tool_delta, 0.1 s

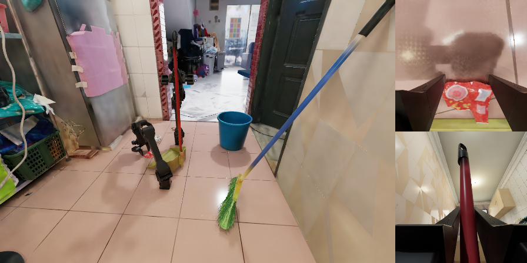R -114 116 901, 2 -77 -63, -100 1 -4, 16. L -426 769 1071, 15 99 -8, 49 0 87, 64. Camera 782, 0 47 88, 100 0 0

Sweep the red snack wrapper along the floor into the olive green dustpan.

R497500500499498500484 L485501503500499500501
